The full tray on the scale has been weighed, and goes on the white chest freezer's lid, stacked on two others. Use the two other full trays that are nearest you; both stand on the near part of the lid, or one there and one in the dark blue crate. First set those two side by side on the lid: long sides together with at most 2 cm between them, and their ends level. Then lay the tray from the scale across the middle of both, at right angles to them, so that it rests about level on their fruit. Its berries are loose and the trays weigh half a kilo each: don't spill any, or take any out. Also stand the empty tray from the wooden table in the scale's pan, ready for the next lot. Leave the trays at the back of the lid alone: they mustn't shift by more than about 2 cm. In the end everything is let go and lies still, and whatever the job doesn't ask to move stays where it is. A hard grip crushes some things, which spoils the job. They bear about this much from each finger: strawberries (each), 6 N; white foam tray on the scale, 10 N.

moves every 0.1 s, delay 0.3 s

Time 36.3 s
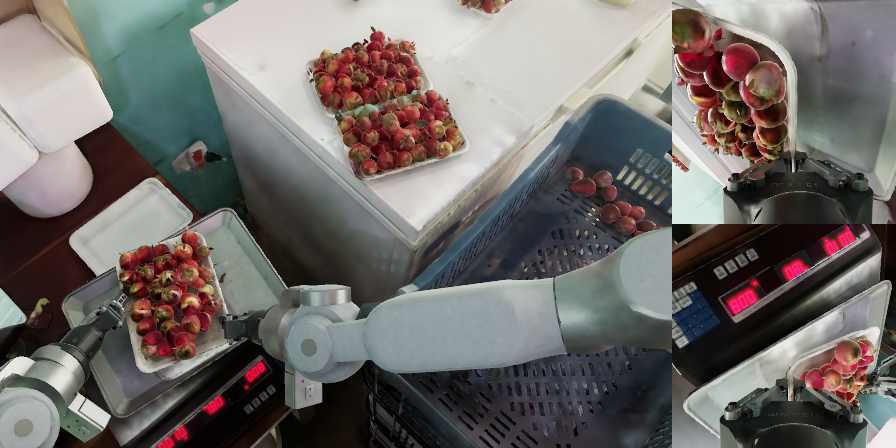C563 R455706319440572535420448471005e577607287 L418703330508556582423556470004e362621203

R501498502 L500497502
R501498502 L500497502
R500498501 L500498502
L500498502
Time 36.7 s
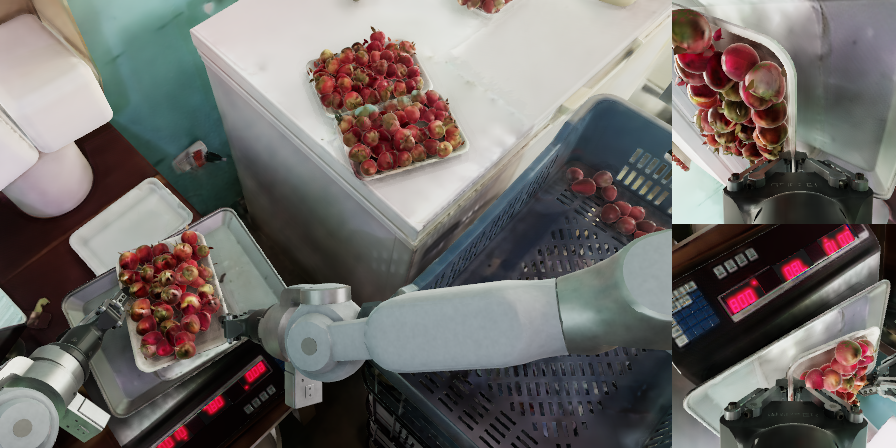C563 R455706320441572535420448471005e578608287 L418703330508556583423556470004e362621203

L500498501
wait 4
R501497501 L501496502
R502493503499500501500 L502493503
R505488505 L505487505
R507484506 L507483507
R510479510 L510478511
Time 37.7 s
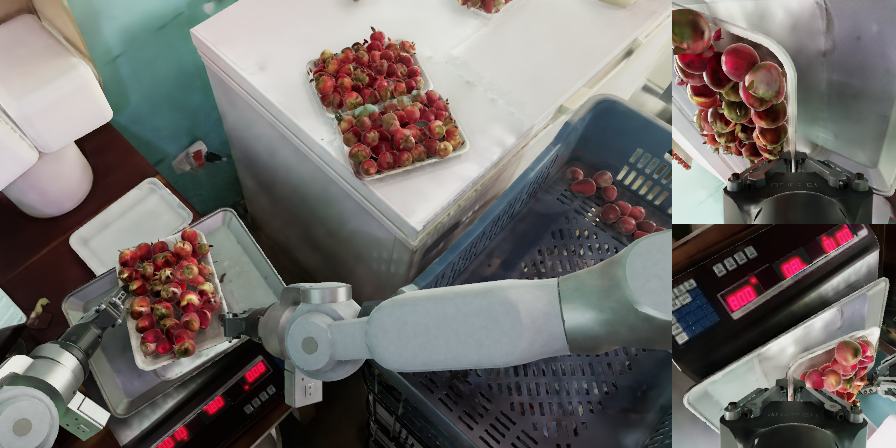C563 R455705320440572535420448471005e579607287 L418701331508555583423556470004e362621203

R512476513 L513476514
R516473518 L517472518
R520471521 L520470521501501500500
R523467526e525488489 L523466526
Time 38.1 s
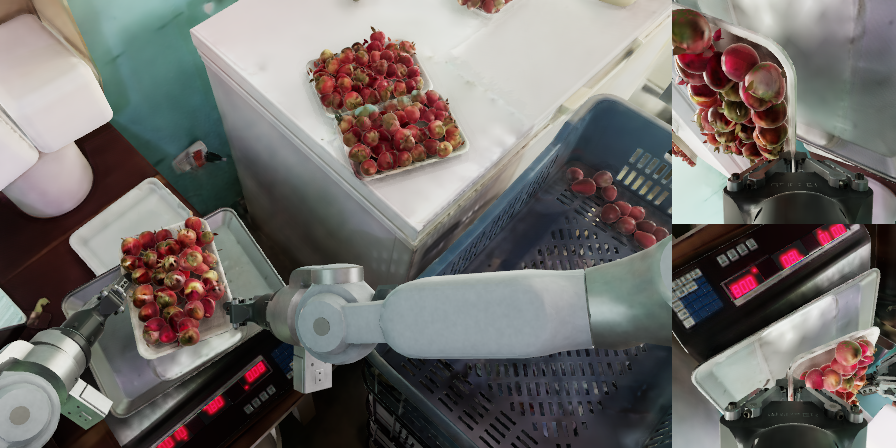C563 R458698323440572535420447471005e583603285 L421694334508556583423556470004e362620205

R526466529501502500500e525489488 L525464529
R529468534502503501500 L528467532
R531472535 L530471533
R532477537502502501500 L531478534
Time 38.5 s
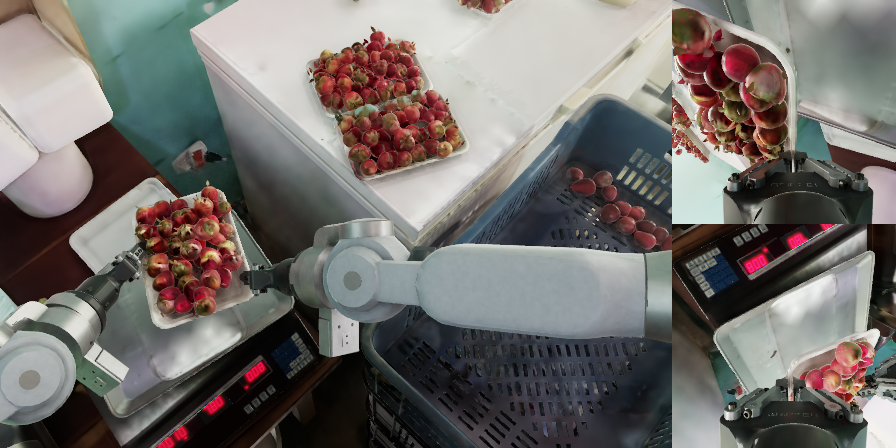C563 R467686331440572534420447471005e591597281 L430682343509556583423556470004e361617218

R533479539502503501500 L531481536
R534483540502502501500 L532485537501502501500e523468557
R535486541502502501500 L533487538e525479551
R536491541502503501500 L533493538
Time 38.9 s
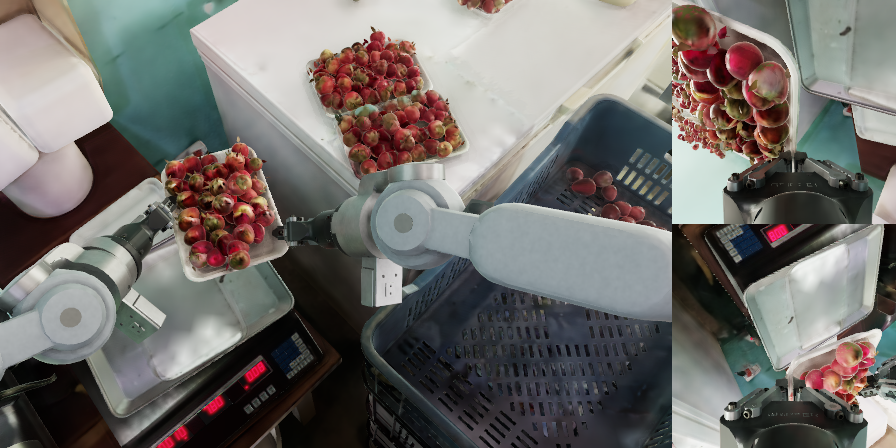C563 R480675344440571537420447472005e600593276 L443671356509555583423557470004e364602243

R537493542502503501500 L534495539
R538496542502503501500 L535497540
R538498543502503501500 L535499541
R538501542502502501500 L535501541e533505537
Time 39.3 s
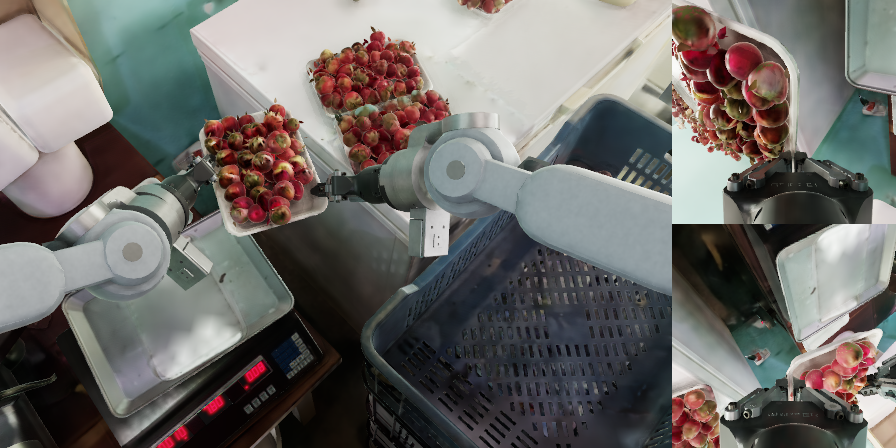C563 R494671359441570540420447472005e605592273 L457666370509555583423557471004e376592265

R538501542502502501500 L534501541e533509534
R538502542501503501500 L535502540
R538502542502503501500 L534501541500501500500
R537503542502503501500e488500508 L533503541
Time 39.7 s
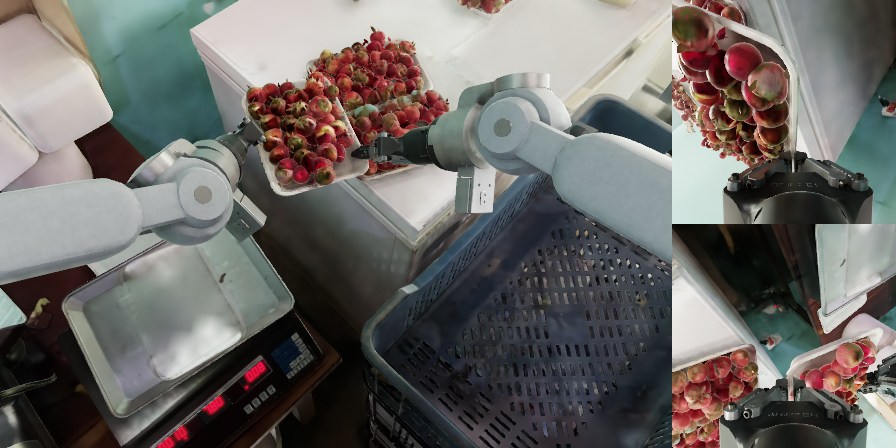C563 R509670374441568544419448472005e606593272 L473666386510555583422556472004e391590282

R537504541501503501500e484500510 L533504541
R536505538501502500500 L531504537
R533504536502502501500 L528503535
R528505531 L523505530e530515514
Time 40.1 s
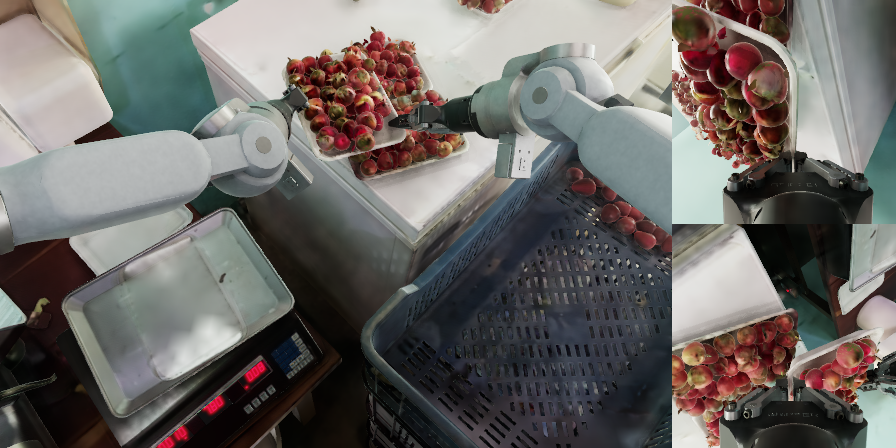C563 R524671390441566546420447473005e604596274 L488667401510555583422556472004e407592294

R525505527e477506513 L520505526e527514511
R519505522e477504512 L515505521
R517505518 L512504518
R512504513 L508504512
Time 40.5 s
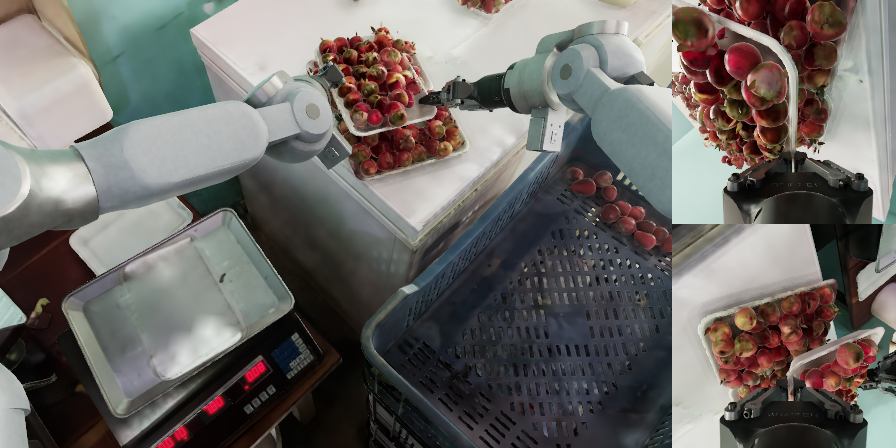C563 R536672402441565548420447473005e598599279 L500669414511555583422556473004e421597301

R509503509 L505503509
R505502505 L502502505
R503501502 L500501502
hold
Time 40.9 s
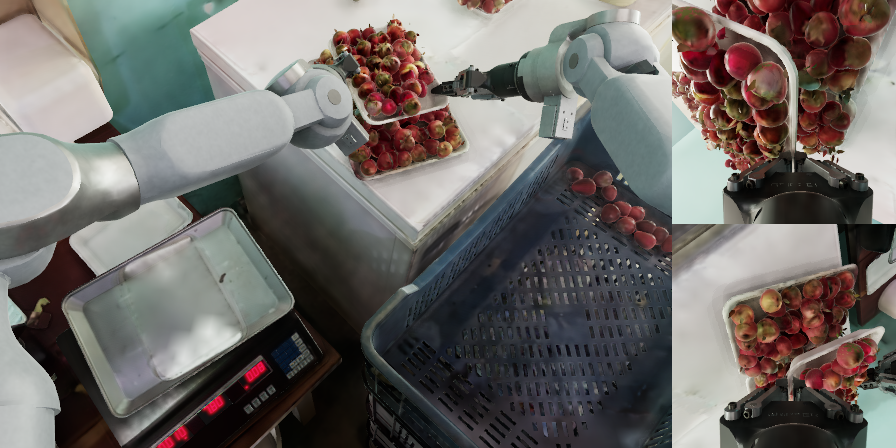C563 R542674408441565548420447473005e591601282 L505670419511555583422556473004e428600303

L499502501
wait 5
R500502499 L498502499
R499503497 L497503497
R498507496 L497507496
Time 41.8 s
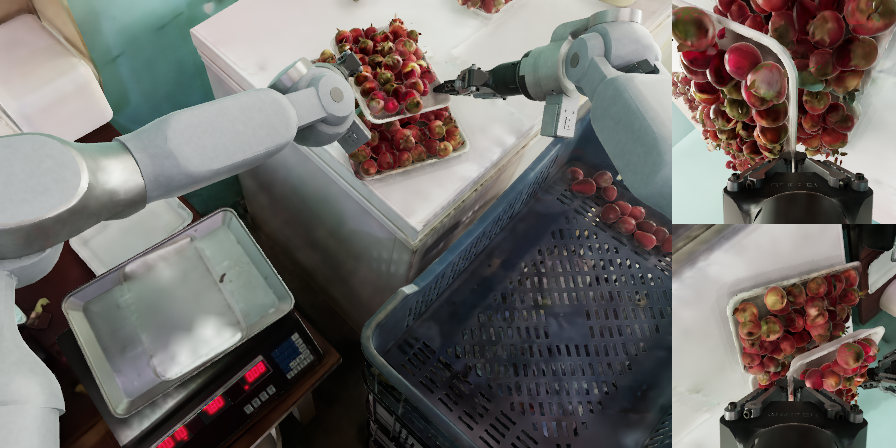C563 R542674408441565549420447473005e590602283 L506670420511555583422557473004e429600303

R498509496 L497509496
R499510497 L497510497
R499511498e497499501 L498511498
R500508500e495497502 L499508500
R501505500 L499505500e504495501
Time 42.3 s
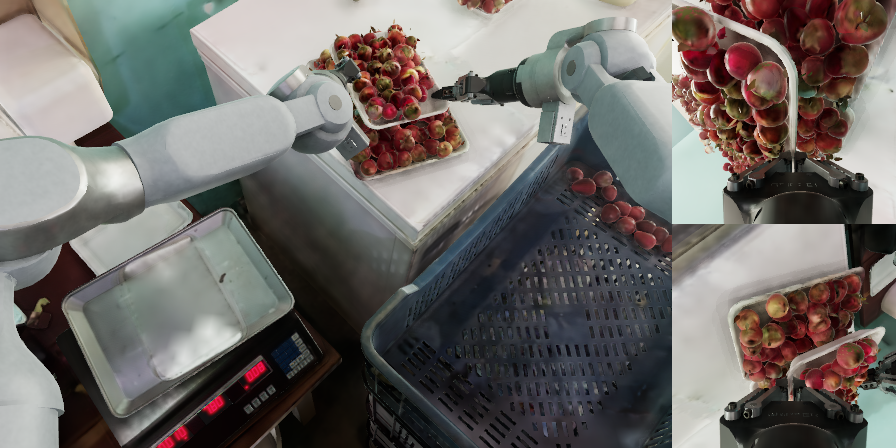C563 R542677407441565549419447473005e590603283 L505673419511555583422557473004e429601303

R501500501500500499509 L499501501500500500510e504493500
R501499500500500500509 L499499500500500501510
R500499500500500500506 L500500499500500500507
R498500499 L502502498
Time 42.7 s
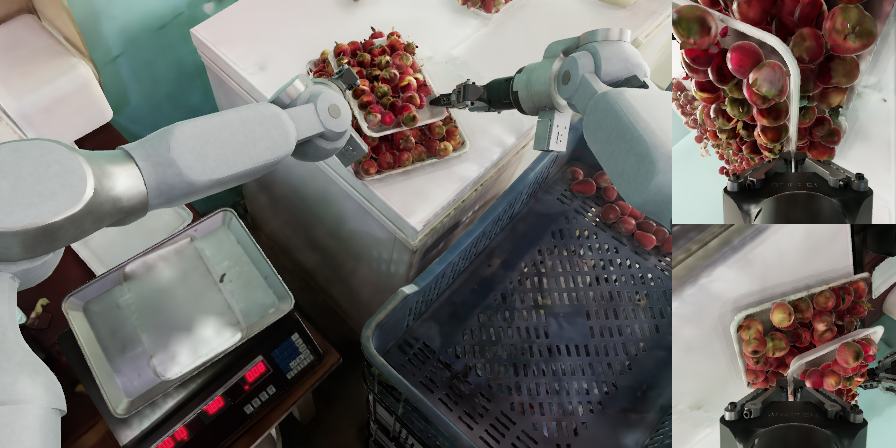C563 R542680407441565549419447474006e589603283 L505676418511555583422557473005e430602303

R497500498 L502502498
R497500499 L502502498
R498501499 L502501498
L501501498
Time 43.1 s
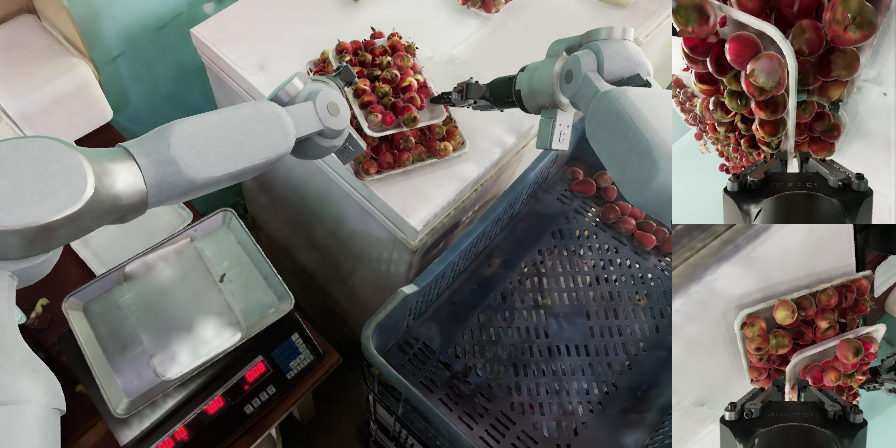C563 R543680407442565549419447474013e589603283 L504675419510554583422557473012e430601303

hold
hold
hold
R501499499 L500499498
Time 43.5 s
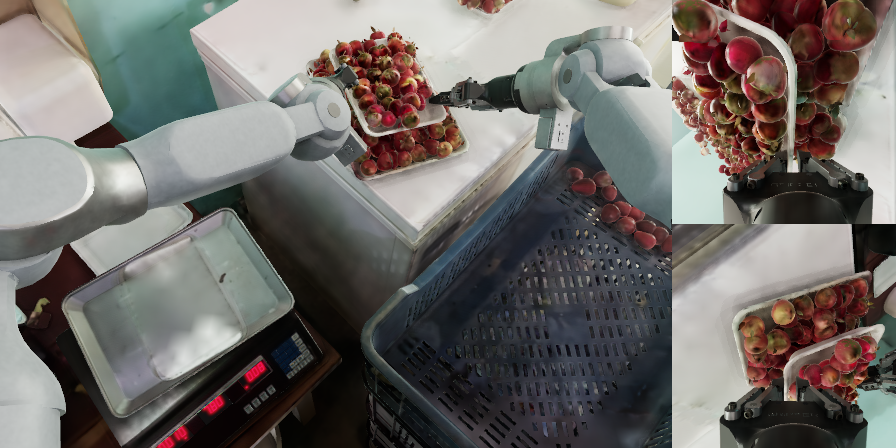C563 R542680407442565549419447474013e589602283 L504676419511555583422557473012e430601303

R502497498 L499497496
R505494496 L499493493
R507491495 L498491490
R510488493 L497490485
R511486492 L495490481499500501500
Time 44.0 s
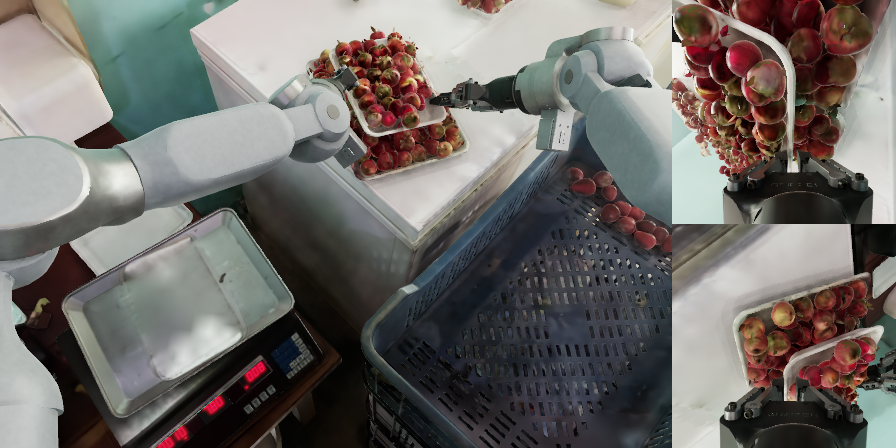C563 R543679406441565549419447474013e590602282 L504675417511555583422557473012e428600303

R513482491e513477491 L489493477497500502500
R515479489e513474489 L484495475496500502500
R517478488 L474502473493500502500
R516476488 L470508471491500503500
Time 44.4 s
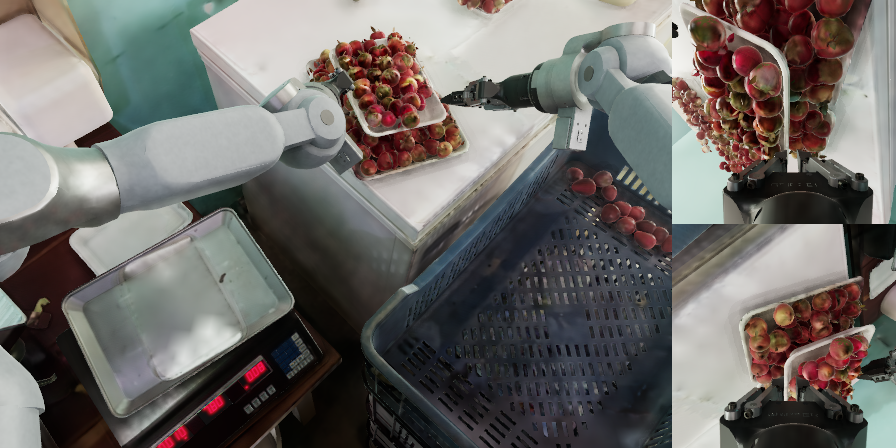C563 R547675403441565549419447474013e595597280 L502672411510556582422556472012e423596301

R515475487 L461514470489499504540
R515475487 L458518469487499504540
R514477489e506475488 L452520469486498505540
R513479490e502475489 L451520469486498505540
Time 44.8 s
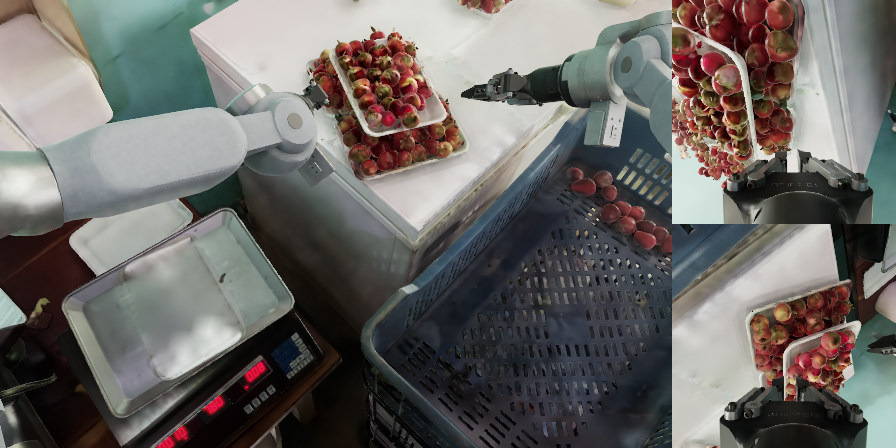C563 R553666399442565549419447474013e601588275 L490673401507565576420549465018e413591297

R511483492 L451520468486499504540
R508485493 L450520468486498504529
R505490494 L450520469486498504514
R504493496e496488497 L451520469486499503505
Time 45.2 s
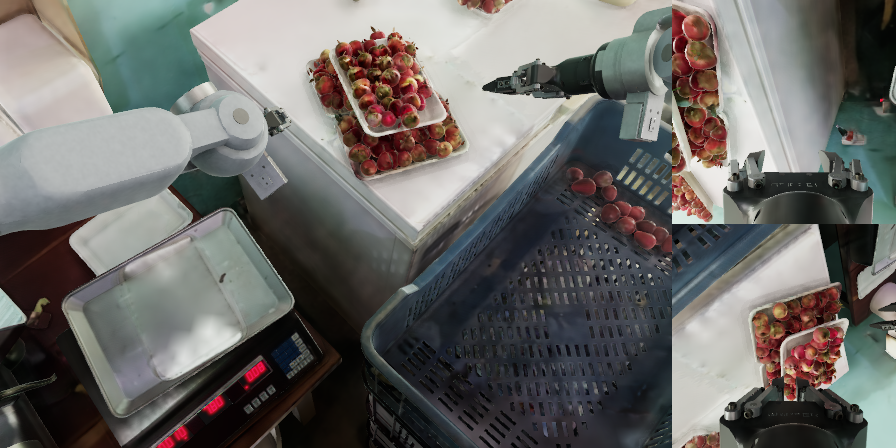C563 R559657394442565549419447474013e603580270 L470682389501579561418535455073e403589291

R502497498e493489500 L449520469486498503500e478507484
L448520470487498504500
L451520471488498504500
R500498501 L452521470488498504500
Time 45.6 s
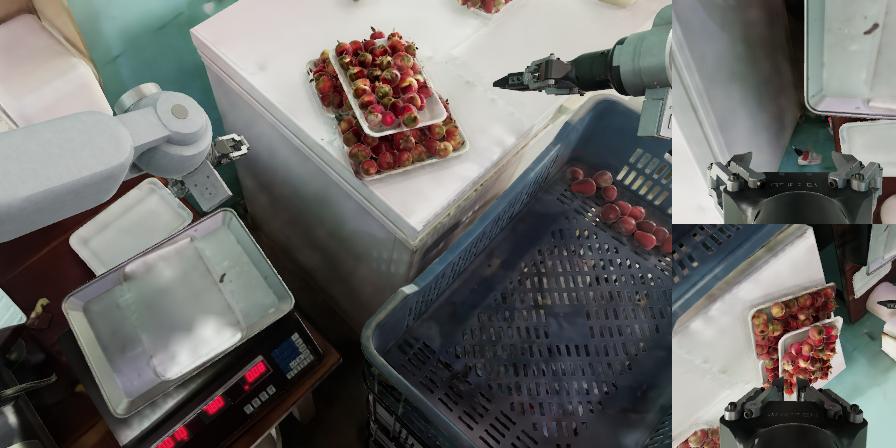C563 R561653392441565549420447474013e604576268 L450692377495590543417520448095e393589284

R499498501e492492501 L459522475490499503500
Re490491502 L465523478492499503500
L474523482494499503500
L479522485495499502500
